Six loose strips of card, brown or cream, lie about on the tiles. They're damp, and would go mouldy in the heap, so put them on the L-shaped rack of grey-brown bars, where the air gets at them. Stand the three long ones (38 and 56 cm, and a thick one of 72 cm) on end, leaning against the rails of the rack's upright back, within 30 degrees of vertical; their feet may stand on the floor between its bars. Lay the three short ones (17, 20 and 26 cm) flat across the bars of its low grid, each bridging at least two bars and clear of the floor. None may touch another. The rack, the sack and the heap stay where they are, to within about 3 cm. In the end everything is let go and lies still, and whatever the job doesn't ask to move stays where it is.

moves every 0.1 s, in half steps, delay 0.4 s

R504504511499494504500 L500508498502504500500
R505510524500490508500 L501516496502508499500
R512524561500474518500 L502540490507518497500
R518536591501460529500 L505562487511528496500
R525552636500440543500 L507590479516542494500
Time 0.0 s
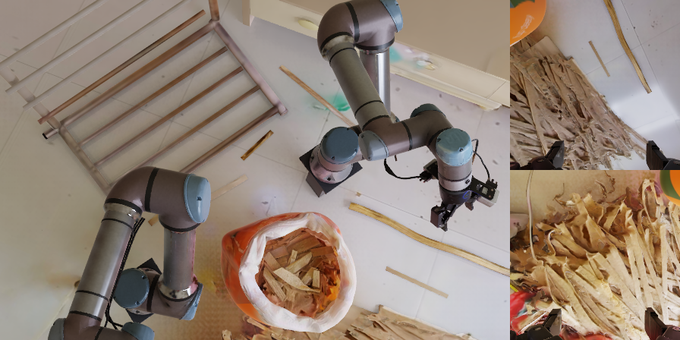C576 R447868177529588462582498556088 L634863307529586459581500559087

R530566669502424554500 L508614475520554492500
R527576696501410558500 L511632472523562491500
R524582711502402560500 L511644470523568491500
R520584719500396560500 L512652468523572491500
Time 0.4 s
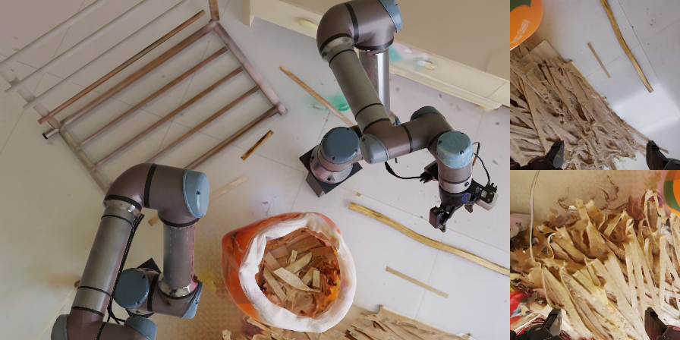C576 R449870183526590464577503564088 L634867306528587460584498554087

R515584722501392558500 L512656468523574491500
R511584723500388551500 L512660468523576491500
R506584724499386547500 L513662470523576491500
R499584722500382541500 L513664470523578491500
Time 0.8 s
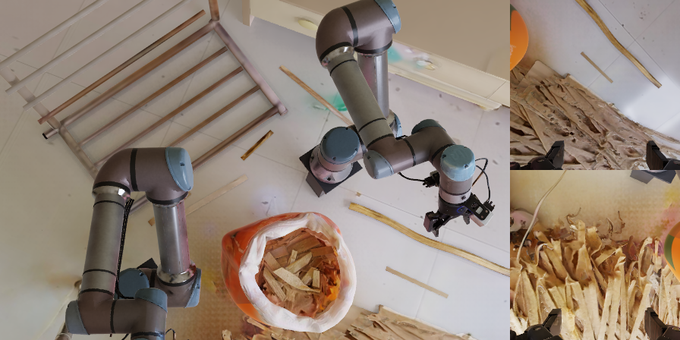C576 R452878205516595472548517586088 L635881303521590462595491531087

R492584722500382535500 L513666472523578491500
R485584717501380531500 L513668472521580491500
R479586711502380527500 L513668472521582491500
R474586704503378523500 L513670472521584491500
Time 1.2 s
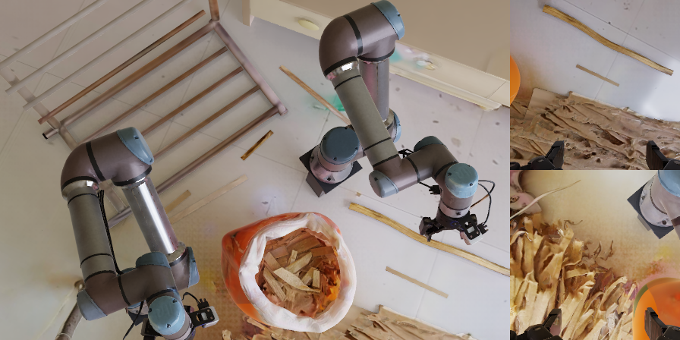C576 R455889232506597477501523597088 L636900299513593465599486500087

R470588696503378521500 L513672472520584492500
R469592690503378521500 L513674472518584492500
R472594687504378519500 L513674472518584492500
R474598685502378519500 L514676475518586492500
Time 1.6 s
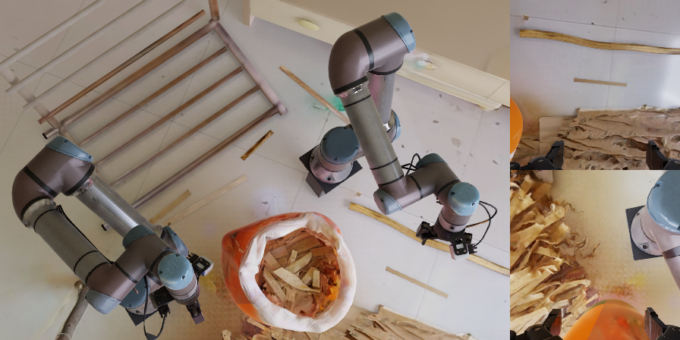C576 R454899258503598480451519585088 L638920295506595471593484466087

R476602688502378519500 L514676475516586492500
R481608691502378519500 L514676475516586492500
R485614694499378520500 L514678477516586492500
R494624696497378520500 L514678477516586492500
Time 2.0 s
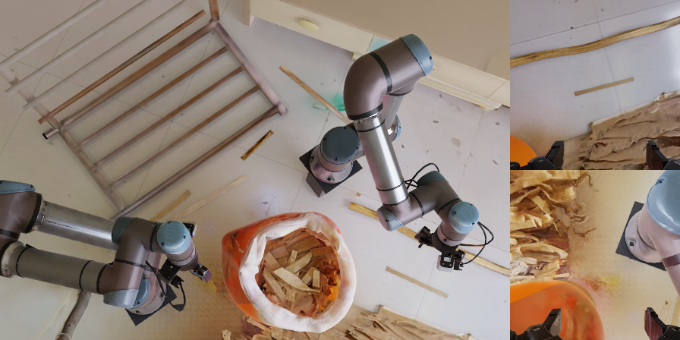C576 R452909281504599484415512550088 L640941291501597477574485435087

R505632696495378519500 L512676474516586492500
R520642694496380518500 L512676474514588491500
R533650691494384515500 L512676474514588491500
R545658683495388513500 L512672476514586491500
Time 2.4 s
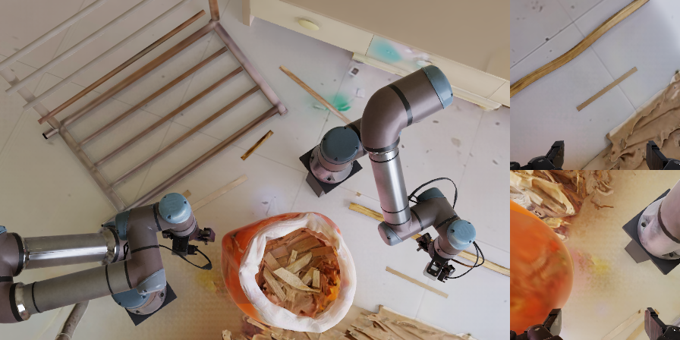C576 R450922304504599486400504502088 L641962288497599485546488412087

R556662678495392513500 L512668476513582491500
R564668670495396513500 L509650480512574493500
R570672665495398511500 L509632481510564494500
R573676661497400512500 L506602485507550496500
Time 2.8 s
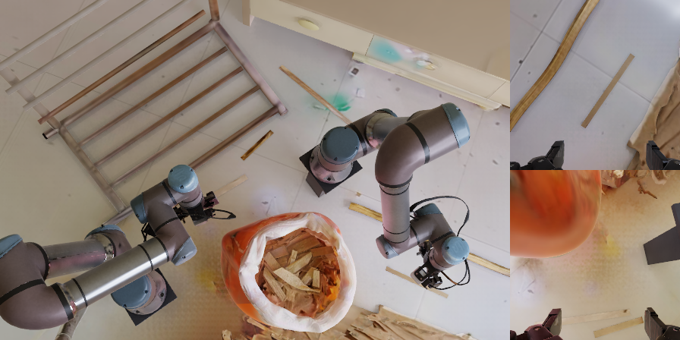C576 R453938327503599486411496454088 L643983285497600493511493401087

R575678660499402512500 L505576489505538497500
R577680658501402513500 L504548493503524497500
R578680656501404515500 L501530494502514499500
R580680657503402513500 L501516496500508498500
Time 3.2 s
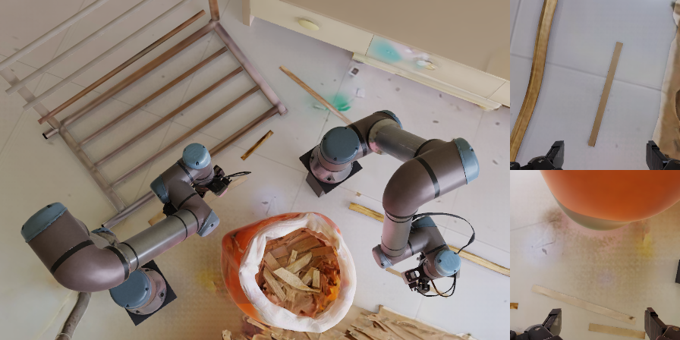C576 R460957347504599486440491421088 L644999283499600498480498402087

R580680655505402514500 L500508498
R581682653507402514500 L500504498
R581682651509402513500
R581680645512406511500
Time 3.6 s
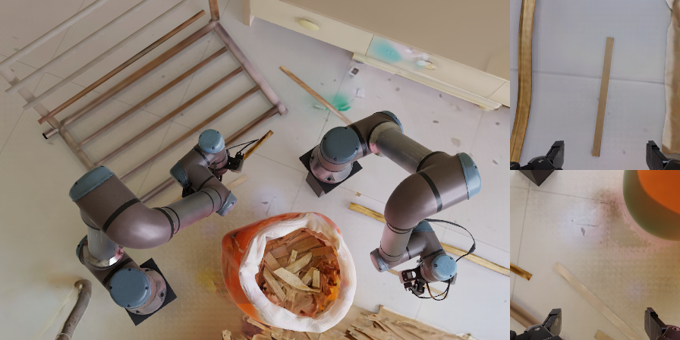C576 R470978366504599487477488403088 L645999282500600500468500405087

R578676638514408511500
R570658621512418509500
R561640607513426507500
R547608581509444504500
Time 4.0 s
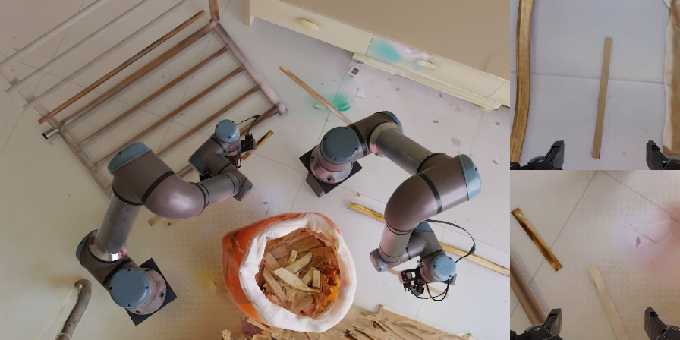C576 R478997382503599490513490401088 L645999282500600500467500406087

R537582560508458502500
R524554539506474501500
R515532522504484501500
R507518512502492500500
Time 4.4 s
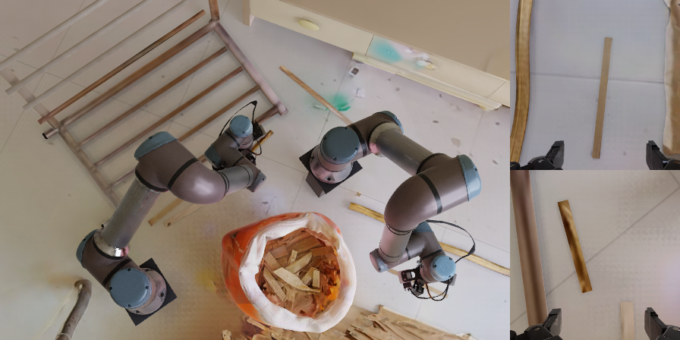C576 R488999400501600497551497414088 L645999282500600500467500406087

R504508507
R503504503
hold
hold
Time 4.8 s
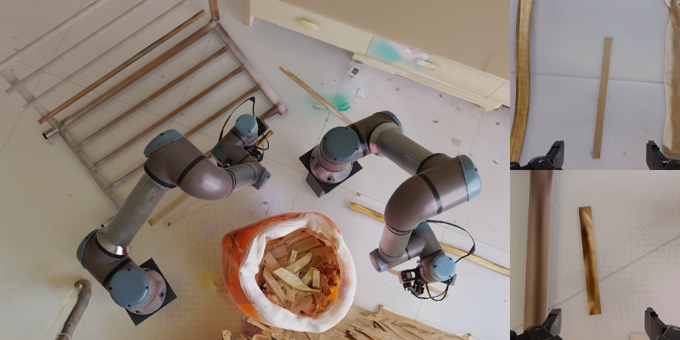C576 R491999405500600500562500422088 L645999282500600500467500406087

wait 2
R508506510500498500462 L507512497500502500462
R514510520500496500462 L512524495500502500462
R529526542500492500462 L527558490500506500462
R543540562500488500490 L543588485500510500490
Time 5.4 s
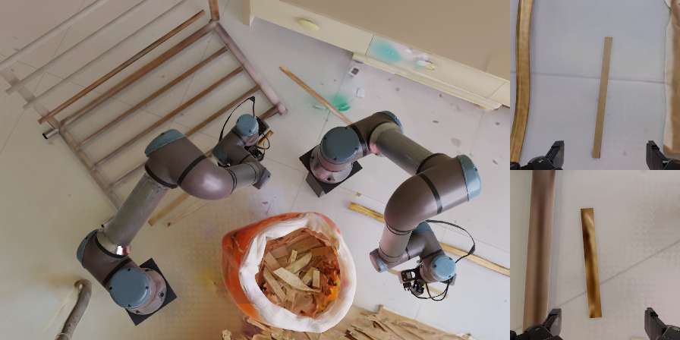C576 R492999406500600500563500422088 L645999282500600500467500406087

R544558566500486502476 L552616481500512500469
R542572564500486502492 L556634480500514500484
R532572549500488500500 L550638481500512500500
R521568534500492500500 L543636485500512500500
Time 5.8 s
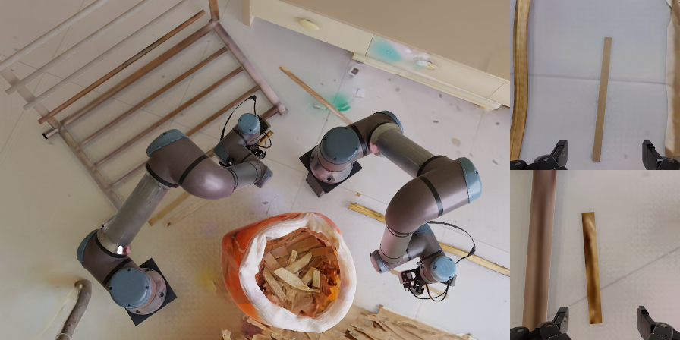C576 R494999408500600500564500423066 L646999281500600500466500406073

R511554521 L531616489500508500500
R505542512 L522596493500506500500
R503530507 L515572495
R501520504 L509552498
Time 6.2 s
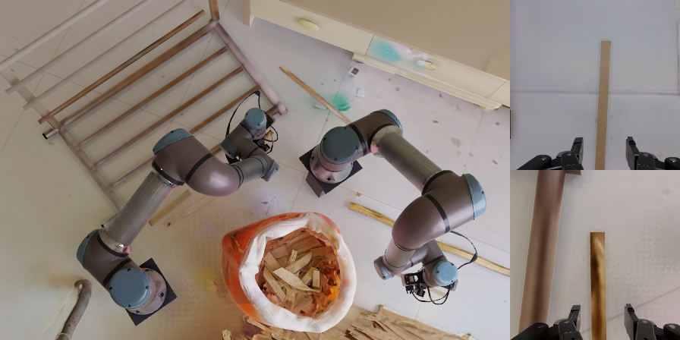C576 R499999415500600500568500427050 L652999279500600500461500408049

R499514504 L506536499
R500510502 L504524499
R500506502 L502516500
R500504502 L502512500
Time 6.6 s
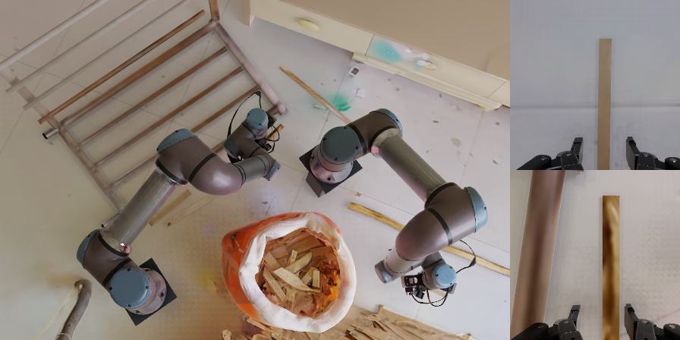C576 R500999417500600500569500428050 L655999278500600500458500409050

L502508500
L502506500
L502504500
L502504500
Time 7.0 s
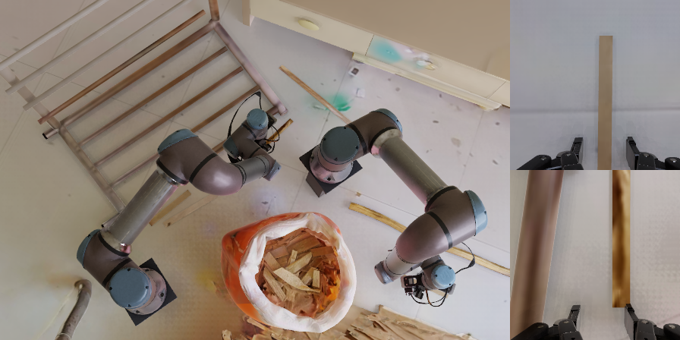C576 R500999417500600500569500428050 L655999278500600500458500409050

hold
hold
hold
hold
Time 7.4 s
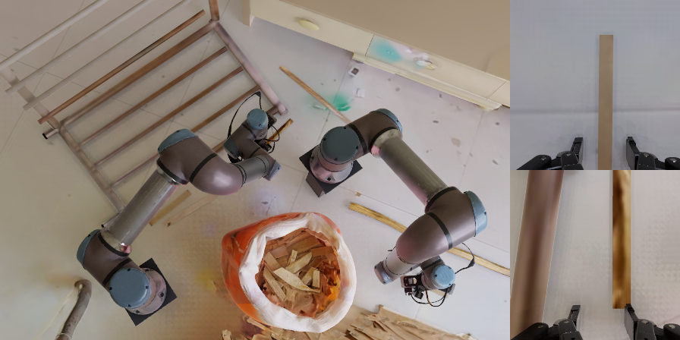C576 R500999417500600500569500428050 L655999278500600500458500409050

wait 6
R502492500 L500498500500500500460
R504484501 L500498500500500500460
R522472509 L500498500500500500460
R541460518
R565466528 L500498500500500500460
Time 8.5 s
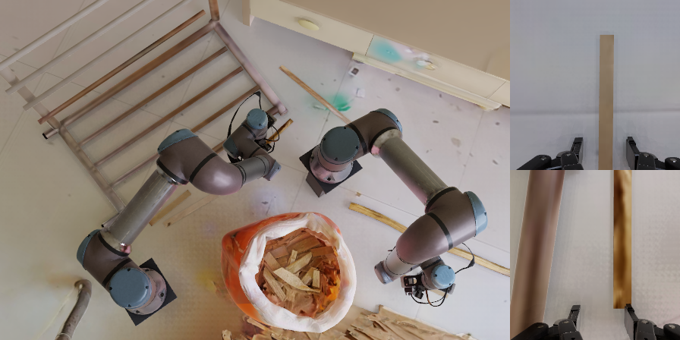C576 R500999417500600500570500428050 L656999278500600500458500409050

R584476536 L500500500500500500471
R575496532 L500500498500500500485
R560518525 L500500498500500500485
R541526516 L500500498500500500485
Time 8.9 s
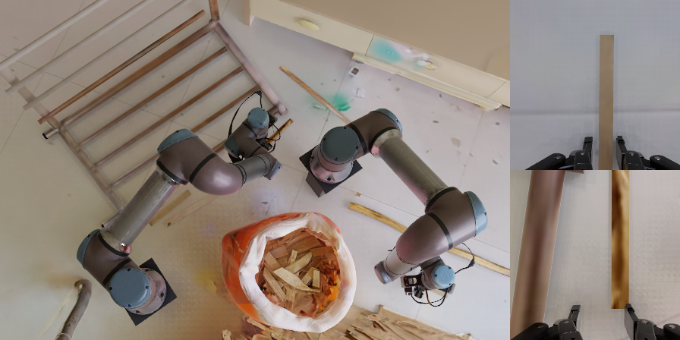C576 R502999418500600500570500428050 L656999278500600500458500409022

R528526511
R519522507
R512518503
R508514502
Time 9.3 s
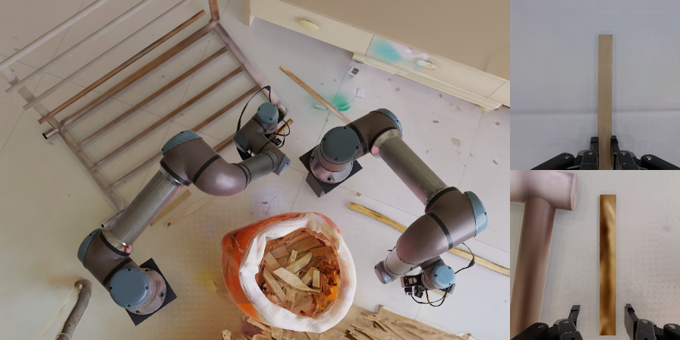C576 R511999422500600500570500428050 L656999278500600500458500409015

R506510501
R504508501
R504506501
R502504500
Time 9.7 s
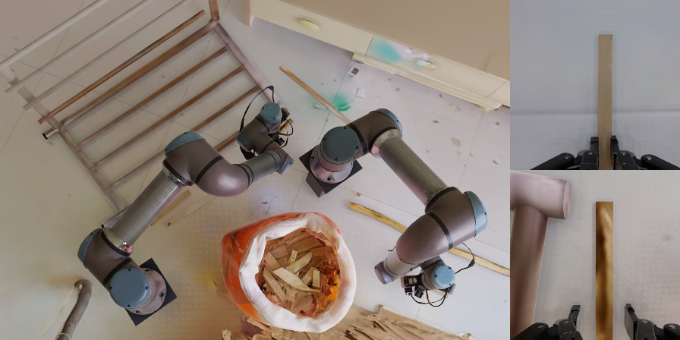C576 R513999423500600500570500428050 L656999278500600500458500409015

hold
hold
hold
hold
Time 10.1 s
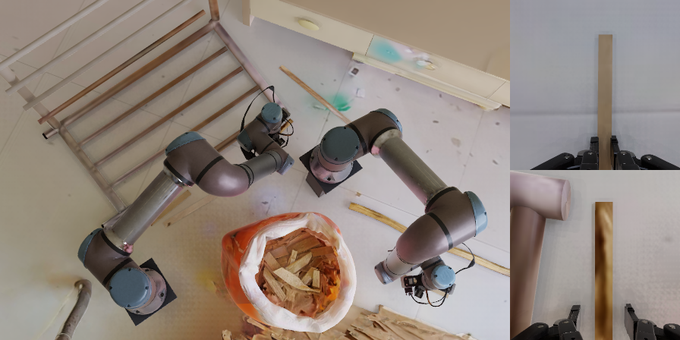C576 R514999423500600500570500428050 L656999278500600500458500409015

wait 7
R500500500500500500460
R500500500500500500460
R500500500500500500460
hold
R500500500500498500463
R498496500500498500479
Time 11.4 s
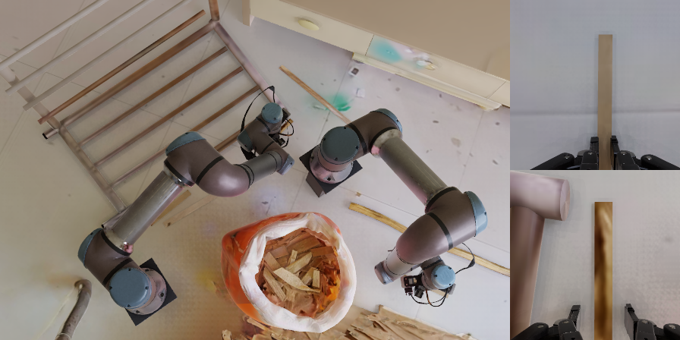C576 R514999423500600500570500428050 L656999278500600500458500409015

R498496500500498500481
R498496500500500500481
R498496500500500500481
R498496500
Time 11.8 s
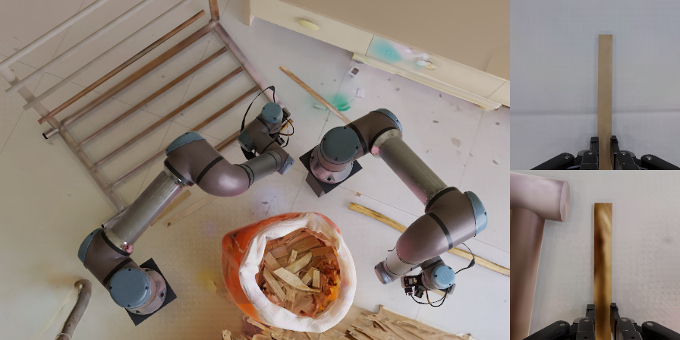C576 R514999423500600500570500428019 L656999278500600500458500409015

R498496500
R498496500
R498496500
R500496500
R500496502
R501496502
R501498502
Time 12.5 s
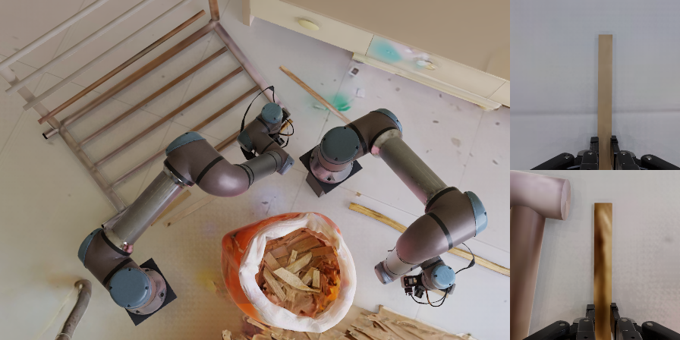C576 R514999423500600500570500429019 L656999278500600500458500409015

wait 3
R500490500 L500486500
R496480499 L500474500
R491452496 L500434502
R485428492 L501396504
R477394492500504500490 L496366542497494503490
R469368493498506500490 L489346580496488507490
